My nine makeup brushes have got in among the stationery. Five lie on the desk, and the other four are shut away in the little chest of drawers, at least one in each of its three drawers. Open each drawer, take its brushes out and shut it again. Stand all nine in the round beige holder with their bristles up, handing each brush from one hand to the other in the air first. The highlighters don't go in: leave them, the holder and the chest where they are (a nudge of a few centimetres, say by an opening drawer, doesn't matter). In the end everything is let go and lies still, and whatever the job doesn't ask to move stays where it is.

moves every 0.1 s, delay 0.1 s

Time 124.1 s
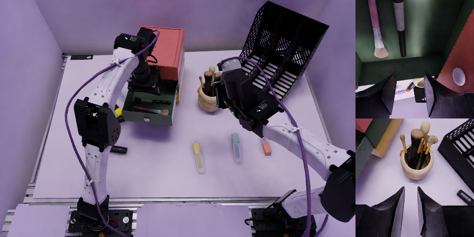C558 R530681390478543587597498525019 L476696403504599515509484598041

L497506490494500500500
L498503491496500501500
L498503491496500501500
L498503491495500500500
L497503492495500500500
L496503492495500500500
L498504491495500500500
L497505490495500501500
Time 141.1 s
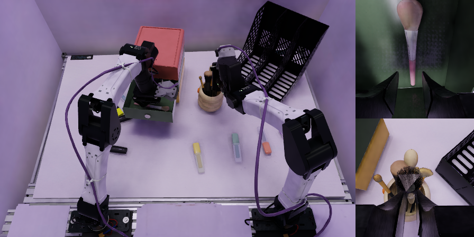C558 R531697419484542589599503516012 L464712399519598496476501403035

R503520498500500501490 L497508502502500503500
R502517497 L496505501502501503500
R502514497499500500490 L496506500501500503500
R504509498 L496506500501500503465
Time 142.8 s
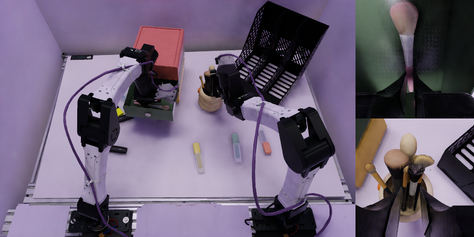C558 R531705418484542589599503516027 L464713399519598497477502403009

R510477463497501500500 L496454497505500501493
R508466457499501502500 L498445497508499499493
R494455451502493509500 L509437500512495489493
R483452447504487515500 L520430501516491480493
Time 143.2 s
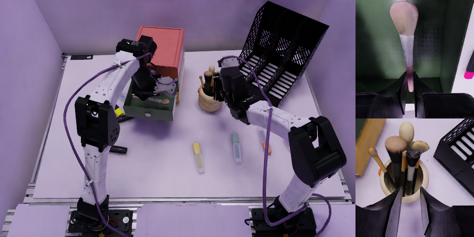C558 R533699409484543589599503517027 L465702400521598501477506403009

R469445444510476524508 L535427497516487466493
R456438442516468530508 L545426497515484455493
R448438440521460533513 L555438490507486445493
R443436440524455534508 L564448486500490438493
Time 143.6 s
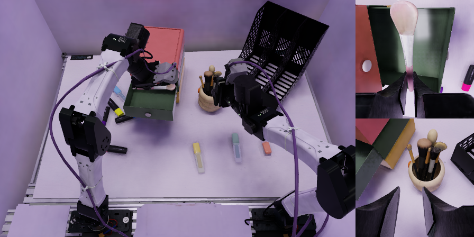C558 R527684394461529588592517535035 L473684397545587517491524403009

R445448450522457528511 L564460483492497438493
R449460459518461522506 L562464480488503439493
R458466473514471515506 L554468481488509449493
R465474484510479511500 L546472480489513457493
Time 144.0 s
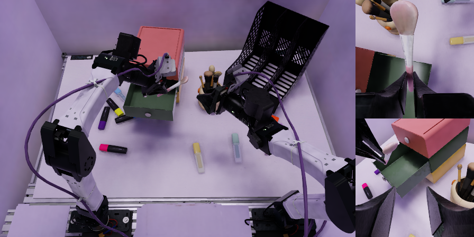C558 R514672383429500571568527568047 L489679389582555515509513401009

R476484492504487506500 L533478487492512470493
R484487499502493504500 L524488491494510480493
R490486499501496503500 L514489495497506488493
R493486498501497503500 L508493498499504493493
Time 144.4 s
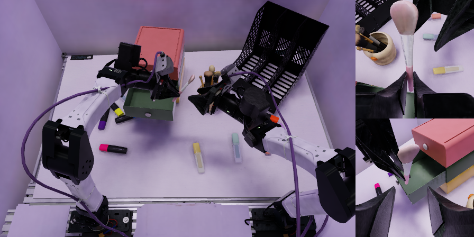C558 R508670382422494562559526577048 L498677385595531503503501400009

R496493497500498502500 L504500499499502497493
R498496498 L502504500499501499493
R498496498 L501505500
R498496497 L501505500
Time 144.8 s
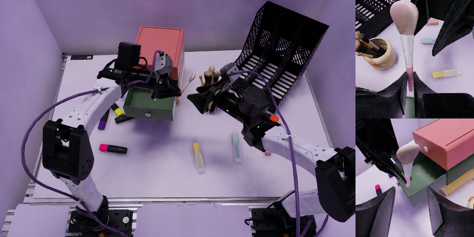C558 R507669382422493562558526577048 L498676385596528502502501400009

R498497497 L501504500
R498497498 L501504500
R498498498 L501504500
R498498498 L501504500
R498498498 L501504500
R498498498 L501504500
R498498497 L502503501
